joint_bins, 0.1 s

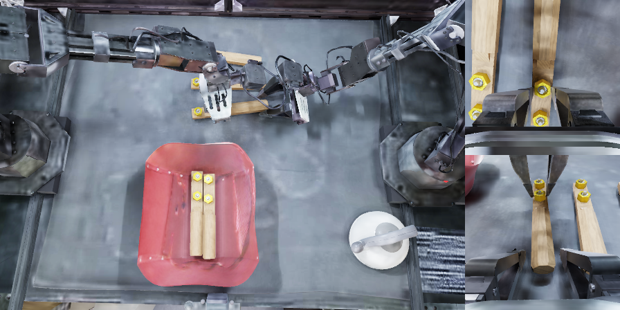R joints -42 19 51 119 47 -158, 145 -92 22, -11 84 -53, 99 12 -1, 40. L joints 16 28 0 -1 58 3, 126 23 36, 1 -5 -100, -98 -22 0, 18. Camera -246 -27 831, 30 1 -95, 3 -100 0

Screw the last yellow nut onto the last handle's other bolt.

128 128 128 128 128 128 160 128 128 127 126 129 167 0
